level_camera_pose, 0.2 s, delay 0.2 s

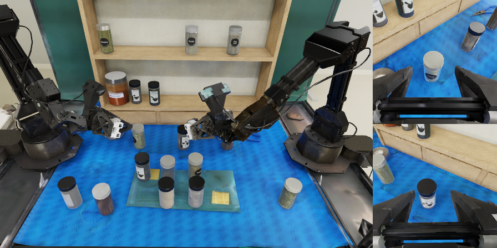R 42 455 634, -46 43 78, 85 -3 52, 53. L -197 467 639, 62 48 62, 73 -7 -68, 61. Camera 603, 1 59 81, 100 -2 0
R511614408454543578585497552053 L451617410562548562573493432061

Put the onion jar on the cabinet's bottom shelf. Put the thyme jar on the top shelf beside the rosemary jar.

R510617406450544575583499556054 L448618409572538558563499422062
